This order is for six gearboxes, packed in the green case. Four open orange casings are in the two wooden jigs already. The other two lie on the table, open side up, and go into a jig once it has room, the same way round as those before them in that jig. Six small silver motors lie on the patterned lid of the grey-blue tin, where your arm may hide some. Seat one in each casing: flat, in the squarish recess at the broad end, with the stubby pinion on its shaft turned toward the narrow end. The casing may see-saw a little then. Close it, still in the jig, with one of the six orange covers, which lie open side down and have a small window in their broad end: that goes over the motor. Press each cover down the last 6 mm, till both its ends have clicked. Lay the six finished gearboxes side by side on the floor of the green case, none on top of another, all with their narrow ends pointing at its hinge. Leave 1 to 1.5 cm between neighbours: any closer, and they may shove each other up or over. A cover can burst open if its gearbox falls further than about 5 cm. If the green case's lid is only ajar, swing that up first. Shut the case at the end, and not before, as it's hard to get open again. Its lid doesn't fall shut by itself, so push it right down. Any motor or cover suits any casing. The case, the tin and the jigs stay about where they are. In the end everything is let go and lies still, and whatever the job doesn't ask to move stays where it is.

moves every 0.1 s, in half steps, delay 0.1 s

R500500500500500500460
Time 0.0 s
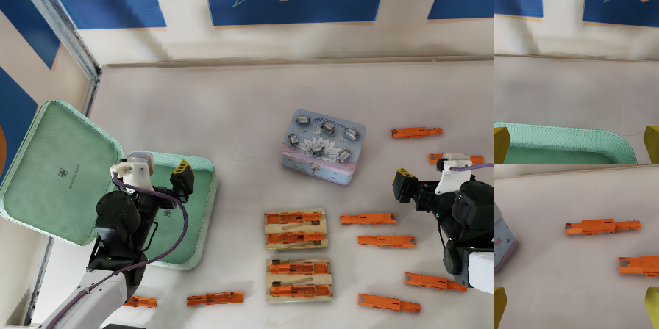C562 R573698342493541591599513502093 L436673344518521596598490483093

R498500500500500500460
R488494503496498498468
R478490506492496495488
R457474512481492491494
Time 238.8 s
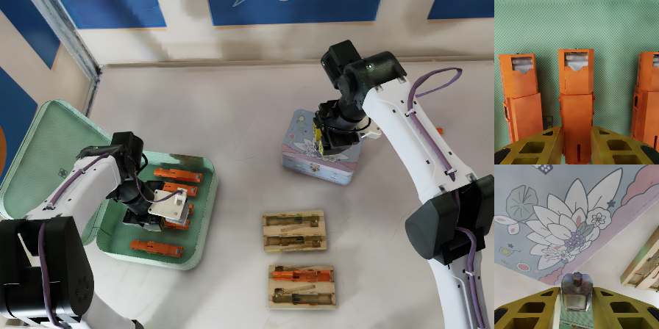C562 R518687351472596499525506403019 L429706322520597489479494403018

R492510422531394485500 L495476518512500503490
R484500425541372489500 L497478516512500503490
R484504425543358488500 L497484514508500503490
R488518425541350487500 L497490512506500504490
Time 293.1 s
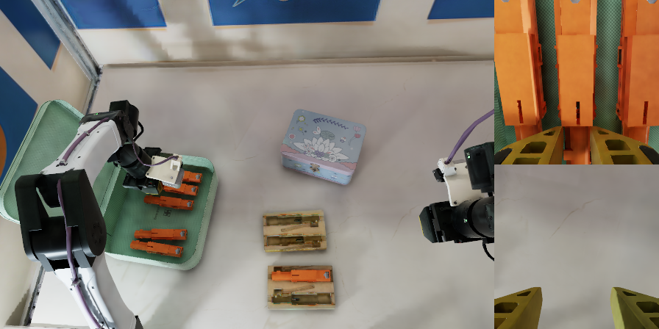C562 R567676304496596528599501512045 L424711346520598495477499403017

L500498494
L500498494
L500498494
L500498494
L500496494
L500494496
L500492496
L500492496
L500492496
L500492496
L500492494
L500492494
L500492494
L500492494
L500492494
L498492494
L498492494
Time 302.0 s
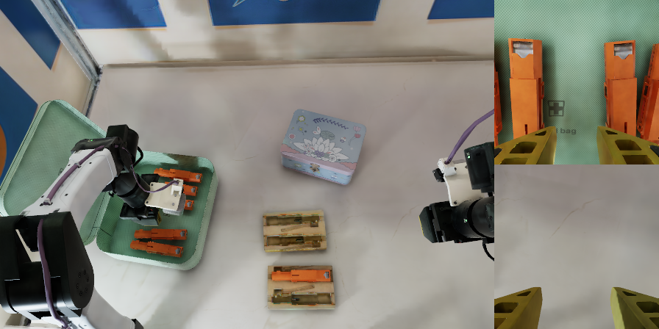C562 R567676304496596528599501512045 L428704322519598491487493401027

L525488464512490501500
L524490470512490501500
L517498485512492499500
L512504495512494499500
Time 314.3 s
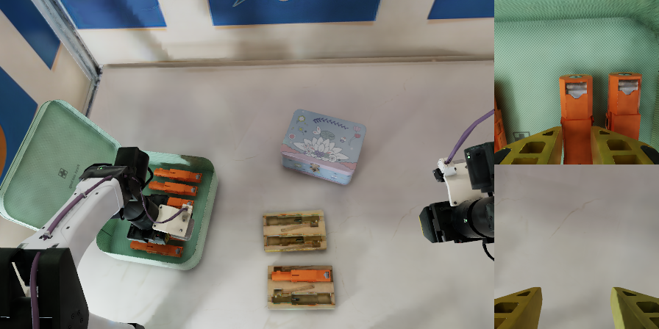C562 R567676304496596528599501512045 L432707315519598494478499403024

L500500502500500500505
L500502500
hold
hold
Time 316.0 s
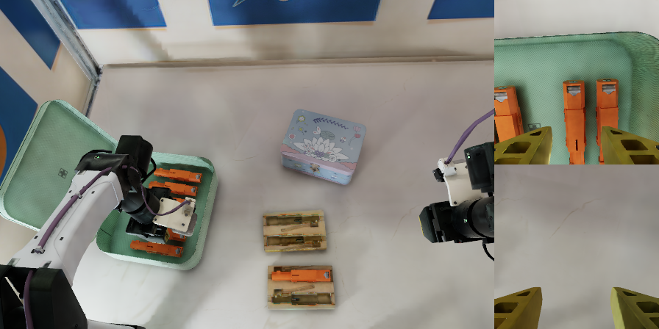C562 R567676304496596528599501512045 L443694310518598491474496404033

L640452447502478500500
L648460448504470500500
L650472450504466498500
L651480454506462498500
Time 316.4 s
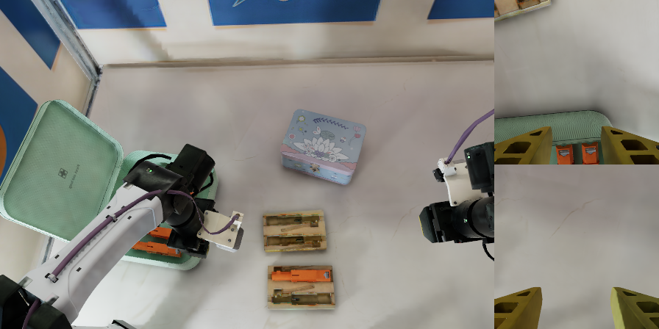C562 R567676304496596528599501512045 L464690300517598490474495404033

L656494465508462495500
L663510475510462495500
L657530481509462493500
L653538484511464491500
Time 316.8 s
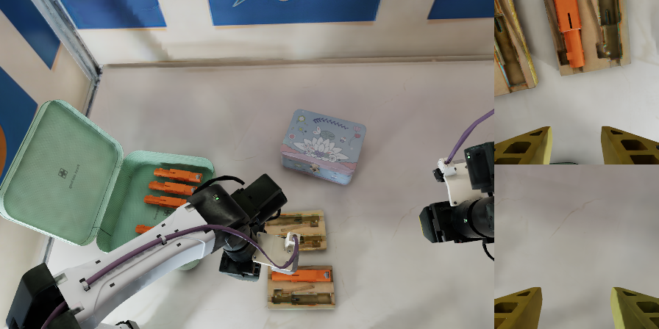C562 R567676304496596528599501512045 L489693289513599491482494402033

L628538496511468489500
L609532503511472487500
L575526514511476485500
L556522518511482485500
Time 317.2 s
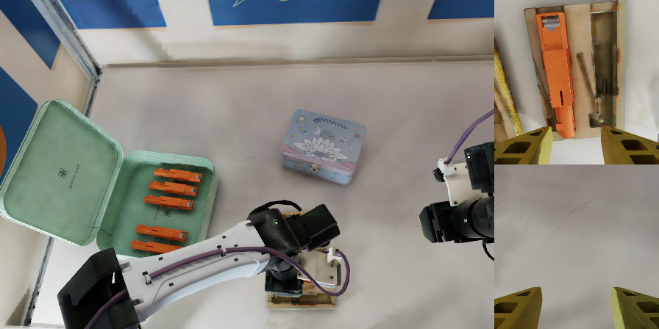C562 R567676304496596528599501512045 L501700286512599493490495401033

L540510519511488485500
L531506516509490487500
L525506512507492489500
L521506508507494491500
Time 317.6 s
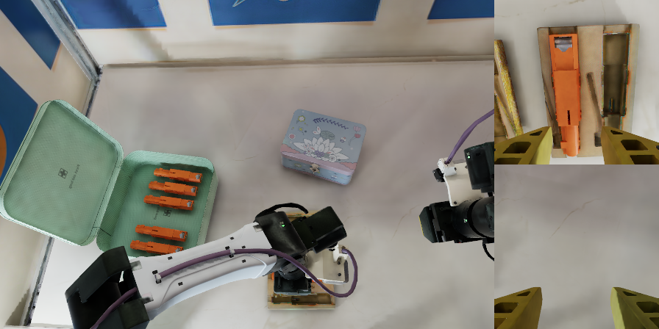C562 R567676304496596528599501512045 L503700287516599496493497400033

L519506509505494494500
L517506507505496494500
L514506505505496494500
L508506503504498496500
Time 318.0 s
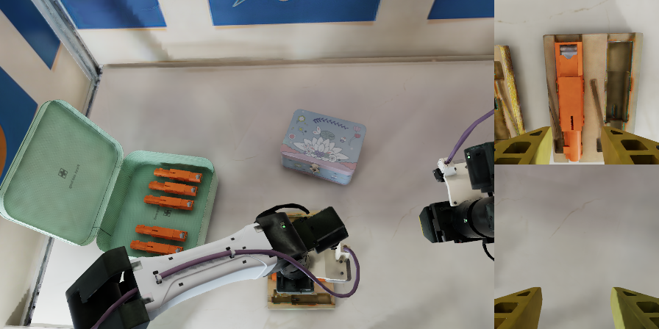C562 R567676304496596528599501512045 L505700288518598498495499400033

L504504502
L502500502
hold
hold
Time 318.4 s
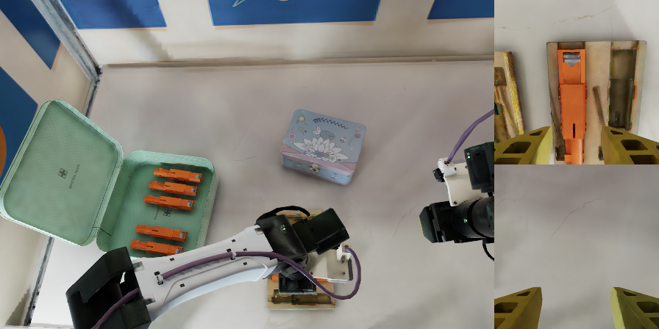C562 R567676304496596528599501512045 L506701288519598499495500400033

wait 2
L498504502
L498508504
L496514506
L497518510
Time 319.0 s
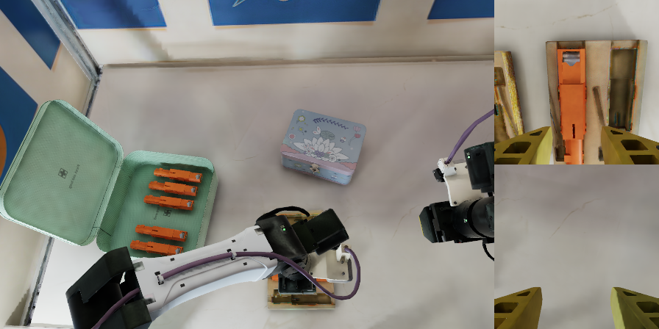C562 R567676304496596528599501512045 L505702288519598499495499400033

L497526510
L501530508
L500528506
L503524508
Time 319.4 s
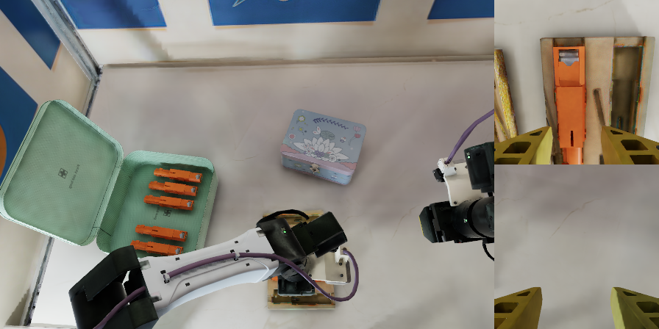C562 R567676304496596528599501512045 L505706288518598498495499400033

L503514510
L503508510
L503504508
L500504506
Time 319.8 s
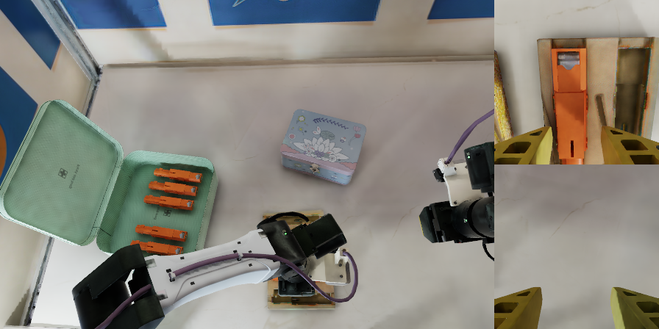C562 R567676304496596528599501512045 L506707288519598499495499400033

L498504506
L498504506
L496504504
L498502504
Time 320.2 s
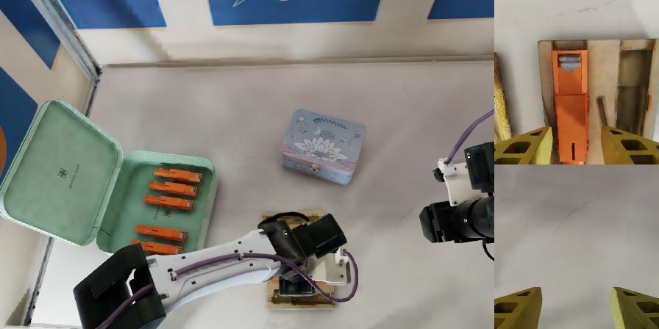C562 R567676304496596528599501512045 L506708288519598499495499400033

hold
hold
hold
hold
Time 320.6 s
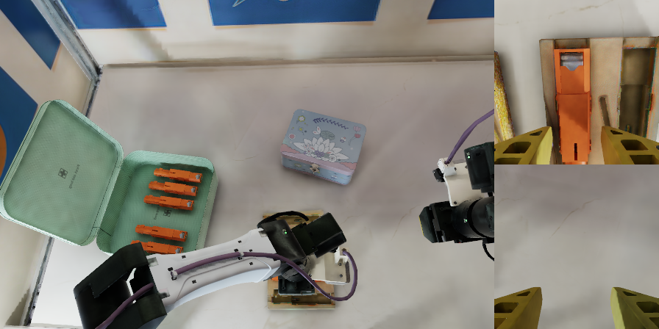C562 R567676304496596528599501512045 L505708289519598499495500400033

L500500502500498500476
L500500504500498500476
L500498504500498500487
L498500504498498500491
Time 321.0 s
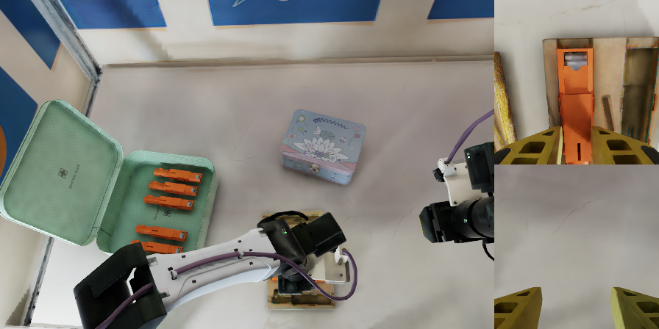C562 R567676304496596528599501512045 L505708289519598499495500400018

L498500504498498500491
L500498504498498500491
L500498502
hold
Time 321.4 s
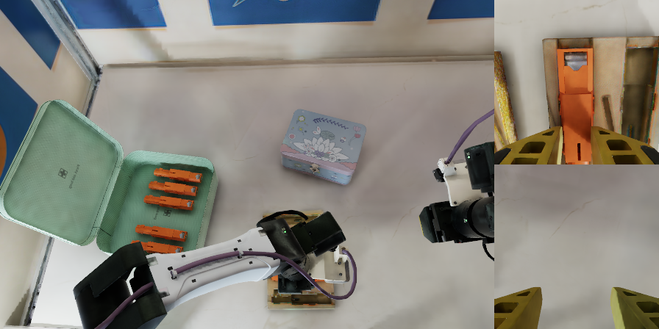C562 R567676304496596528599501512045 L505708289519598499495500400018

L498488500
L498478500
L498468500
L500456500500500502490
L500432498
L498412496500502502490
L486416495
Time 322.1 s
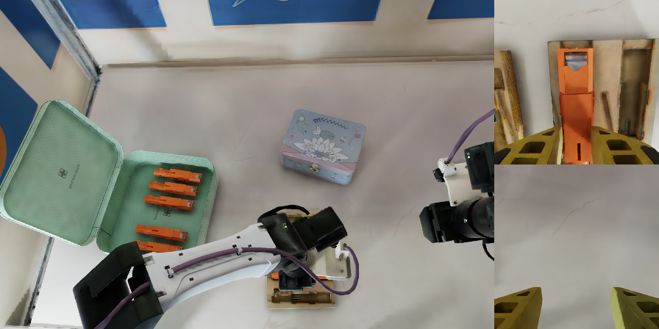C562 R567676304496596528599501512045 L506703290518598498496499400018

L474422496
L445436508500504502490
L425438520
L395434539502508496490
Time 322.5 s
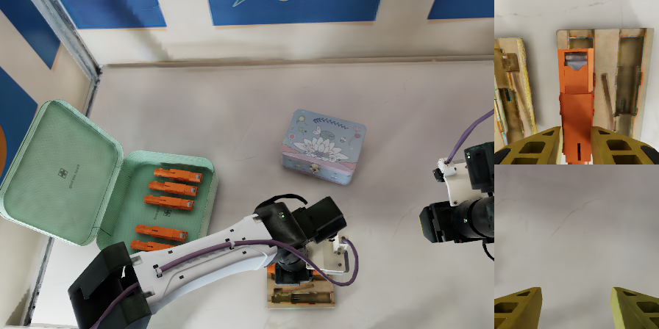C562 R567676304496596528599501512045 L499696295516599499497499400018

L367440541500514496490
L349448538498518498490
L348454534496522498490
L352456528496526496490
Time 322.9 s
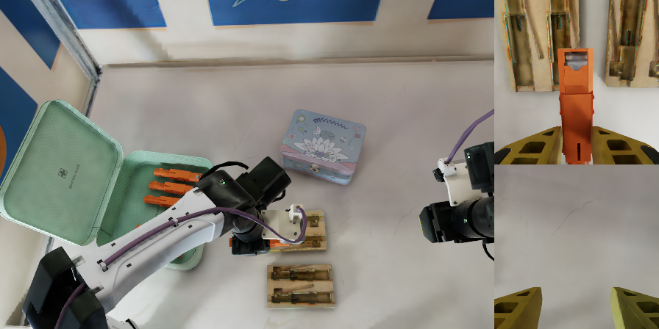C562 R567676304496596528599501512045 L475690309516599501498502400018

L356458526494530496490
L357464524494532496490
L361468523494532495490
L372474526495532492490
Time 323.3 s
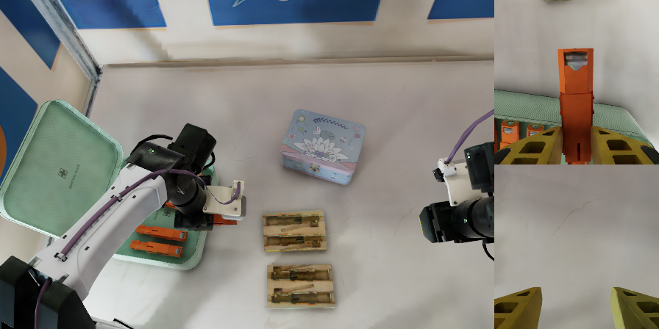C562 R567676304496596528599501512045 L452688317514599499494499400018

L380480534497532490490
L406492528495532490490
L427500518495530490490
L464514503495526490490
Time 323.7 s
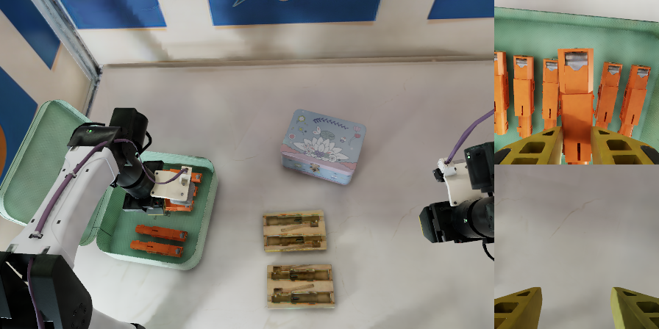C562 R567676304496596528599501512045 L430689326514599498487500401018

L490524495497520490490
L509534491497516492490
L517542489497510492490
L517540491497506492490
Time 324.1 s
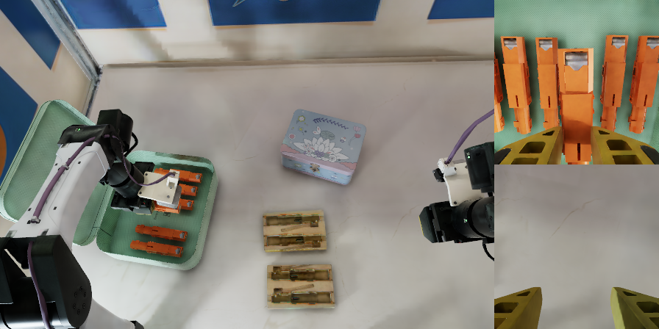C562 R567676304496596528599501512045 L427694326515599495480498402018

L518532495499504492490
L518522497501504492490
L518518495501504492490
L517512493499502492490
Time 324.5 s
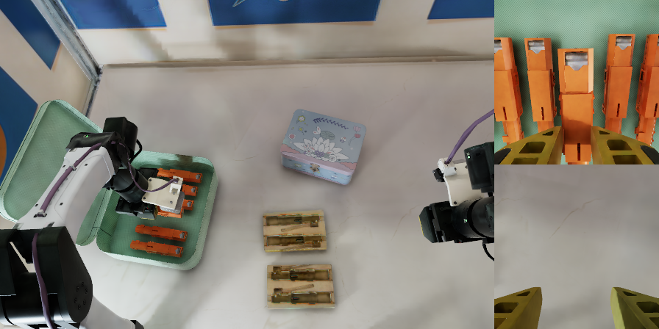C562 R567676304496596528599501512045 L427699326514599496479499402018

L517506491499502492490
L517502491497502492490
L517500489497502492490
L517498489497502492490
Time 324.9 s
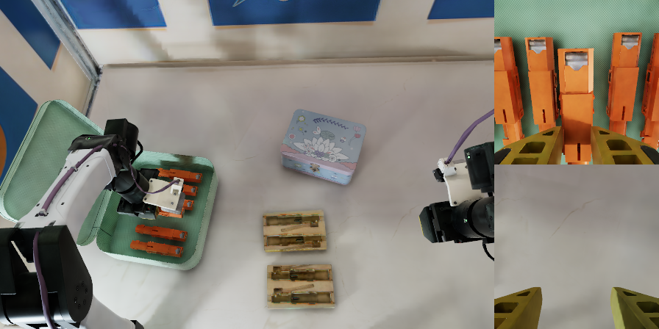C562 R567676304496596528599501512045 L427700327514599496479499402018

L517498487497502492490
L515498489497502492490
L513496491498502494490
L509494493
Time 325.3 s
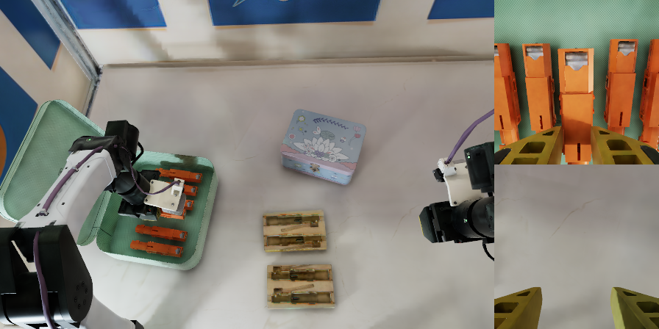C562 R567676304496596528599501512045 L428700326517598495479499402018

L505496494
L502496494
L500496494
L500496494
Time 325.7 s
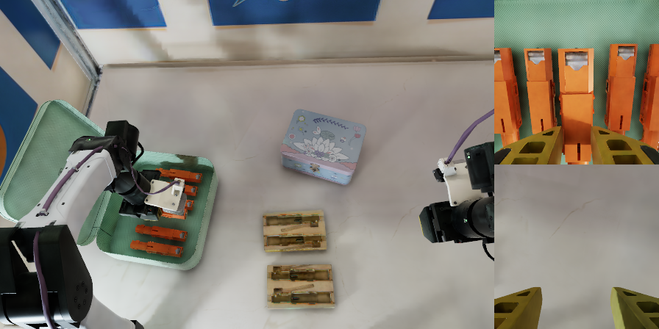C562 R567676304496596528599501512045 L428700326518598495479499402018

L500496496
L500496496
L500496496
L500496496
L500496498
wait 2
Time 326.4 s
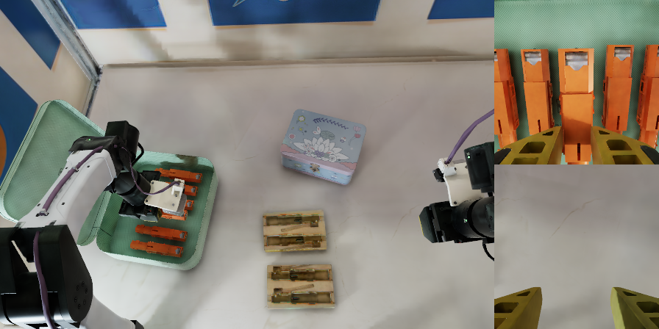C562 R567676304496596528599501512045 L428700325518598494479498402018

hold
hold
hold
hold
hold
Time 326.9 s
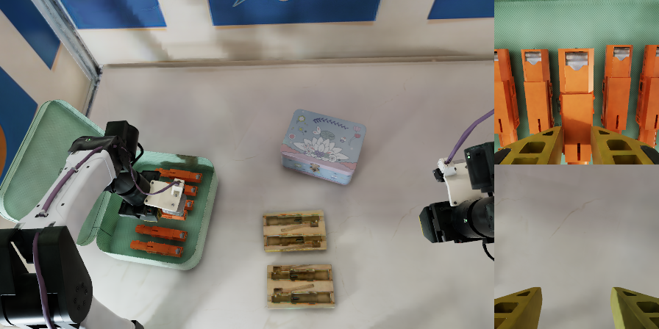C562 R567676304496596528599501512045 L428700325518598495479499402018

hold
L498502502
L498504500
L500508500
L500512500
L500516500
L498516504
L499518508
L499518510
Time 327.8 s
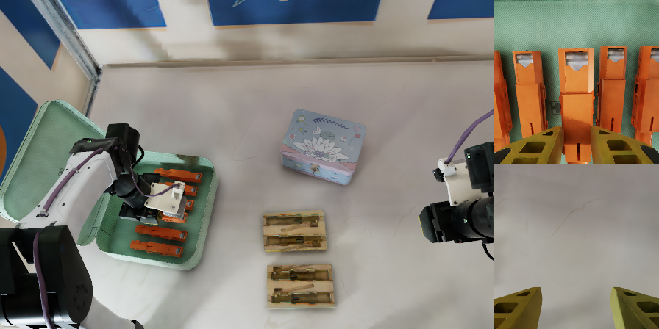C562 R567676304496596528599501512045 L428701324518598493479497402018

L499520512
L499520514
L499520516
L499520516
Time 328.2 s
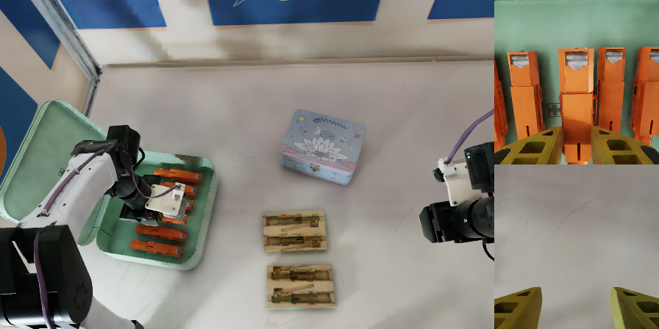C562 R567676304496596528599501512045 L428702323518598493479497402018

L499520514
L499522514
L499522514
L499522514
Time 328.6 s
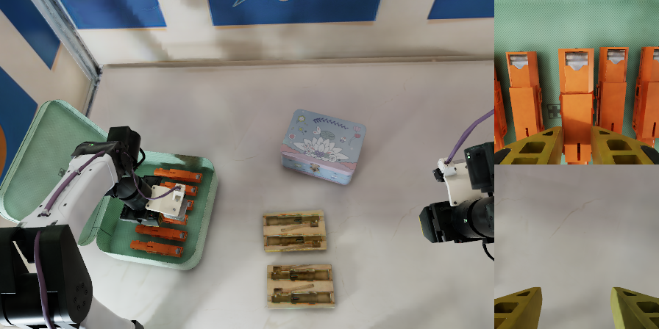C562 R567676304496596528599501512045 L428703323518598493479497402018

L499524514
L499524514
L499524514
L499524514
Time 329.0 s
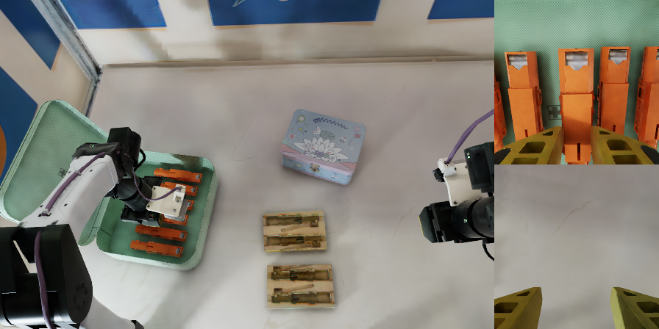C562 R567676304496596528599501512045 L428703324518598494479498402018

L499524512
L499524512
L499522512
L499522512
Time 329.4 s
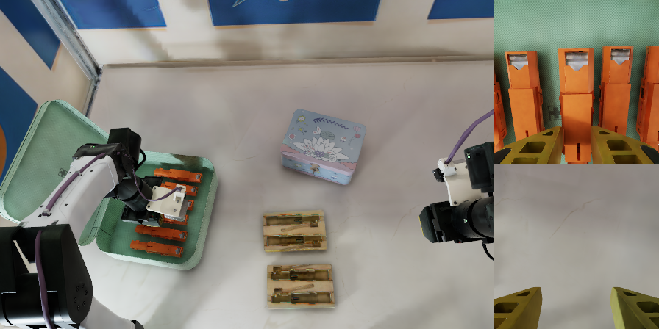C562 R567676304496596528599501512045 L428704324518598494479498402018

L499520512
L499520510
L499520508
L500516506
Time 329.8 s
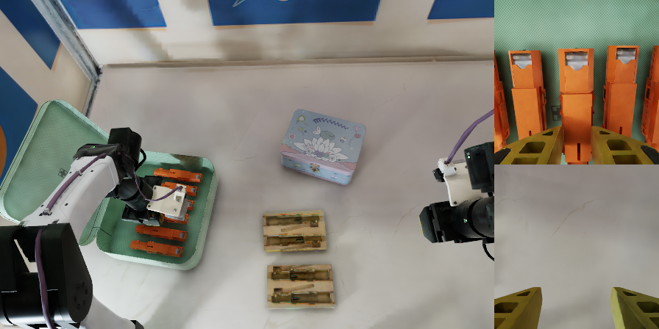C562 R567676304496596528599501512045 L428705325518598495479499402018

L500510504
hold
hold
hold
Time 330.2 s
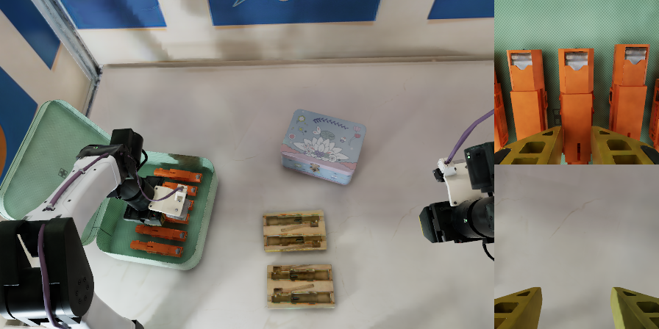C562 R567676304496596528599501512045 L428706325518598495479499402018

hold
hold
L500500498498502502514
L500500498498502502507
hold
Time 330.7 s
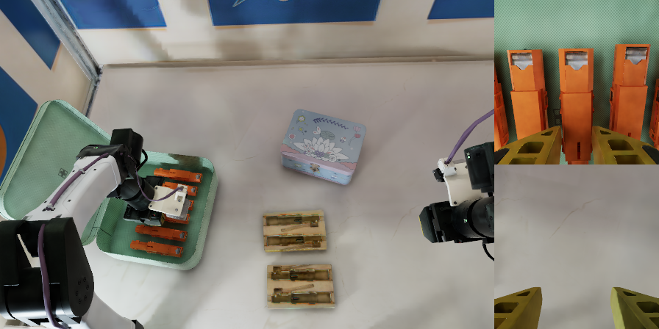C562 R567676304496596528599501512045 L429706325518598495479499402026

hold
hold
hold
hold
hold
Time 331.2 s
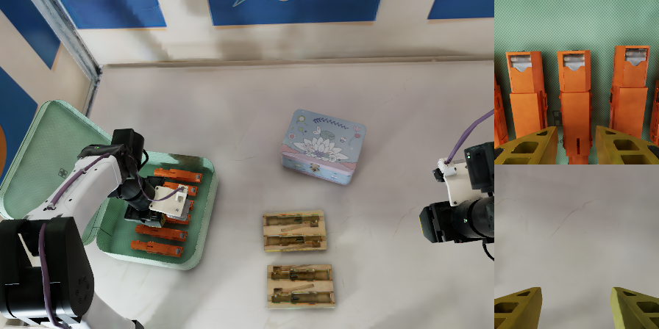C562 R567676304496596528599501512045 L428707325518598495479499402025

hold
L500490498
L500482496
L500472496
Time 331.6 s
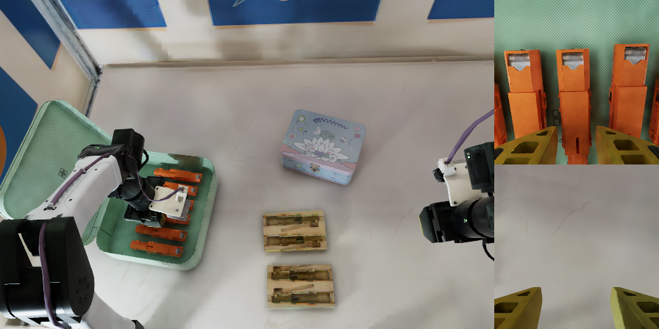C562 R567676304496596528599501512045 L428707325517598494479498402025

L500462498
L500440500500500500500
L500420496
L493416493504494500540
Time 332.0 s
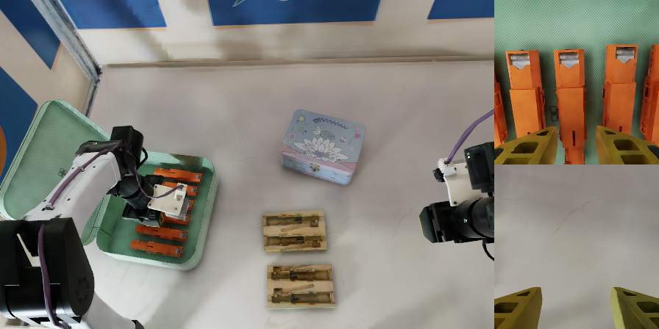C562 R567676304496596528599501512045 L428702325517598492479496402025

L487422487504488500540
L468408478510470501540
L454392480516454501528
L432364477524434500519
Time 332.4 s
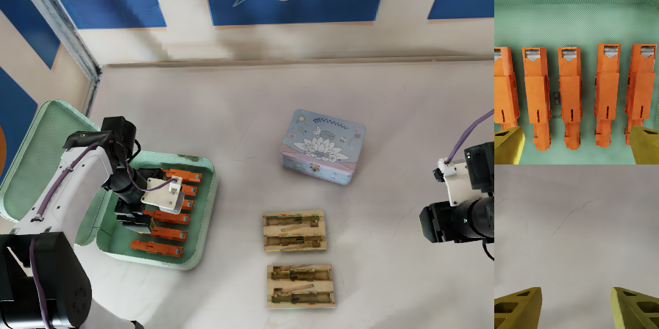C562 R567676304496596528599501512045 L426692324517598496485498401086

L420346476528422500505
L418340473530414494500
L419342466529412488500
L425346464533412481500
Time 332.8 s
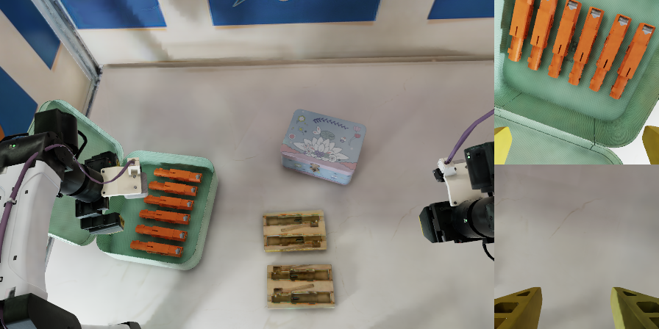C562 R567676304496596528599501512045 L411669322513597518524515404091

L431346465538414475500
L437344469548418470500
L440340473556420467500
L444342474563426465500
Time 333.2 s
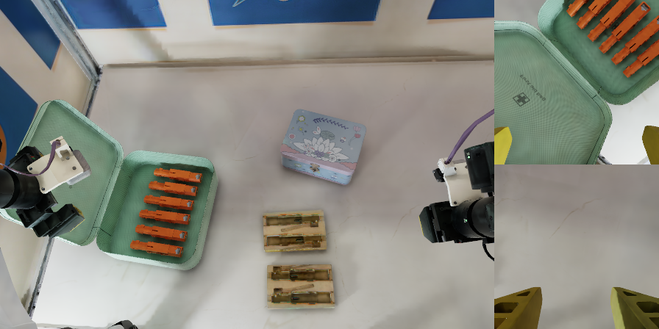C562 R567676304496596528599501512045 L396647317507591541564527429091

L446344480569430464500
L453380484565438459500
L459412489559448457500
L465476495542460454500
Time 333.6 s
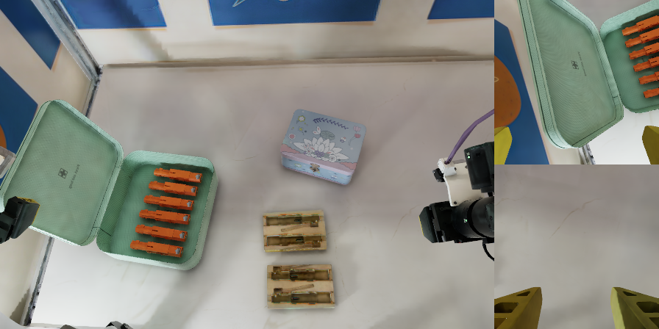C562 R567676304496596528599501512045 L384632311501577564590527466091

L468524501531468455500
L470558506521476458500
L469560509515480467500
L473532512517486483500
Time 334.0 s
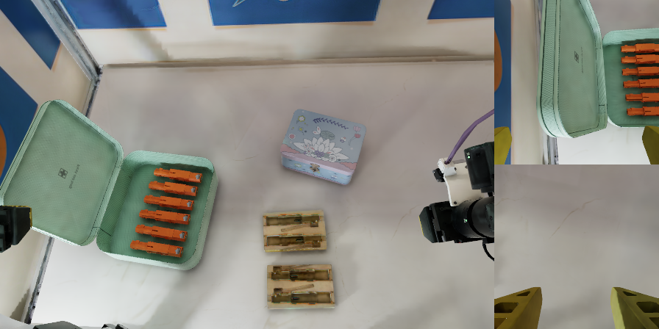C562 R567676304496596528599501512045 L380643308510574566598503482091

L475512516517490493500
L479494518518494499500
L483486515518496501500
L483482515516496503500
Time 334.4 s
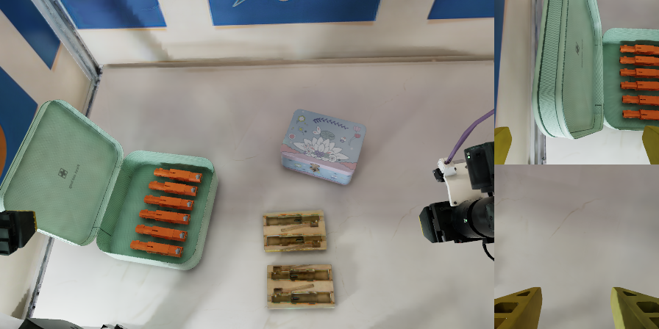C562 R567676304496596528599501512045 L378647308512574567599498484091

L485484513516496503500
L487484513516496503500
L487484513516496503500
L489484511512496503500
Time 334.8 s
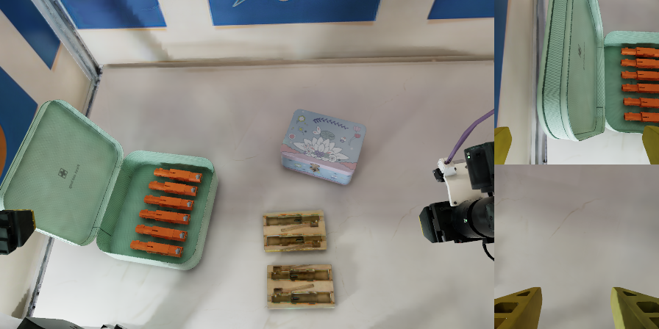C562 R567676304496596528599501512045 L377647309511572569599498486091

L493486509510498503500
L498488504506500502500
L500492500
L502496498
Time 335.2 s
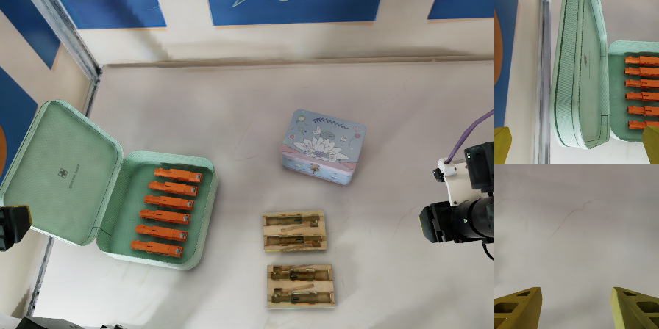C562 R567676304496596528599501512045 L376645310510569572599499486091

L504498498
L502498498
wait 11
L502504506
L503510512
L505530532
L504552550
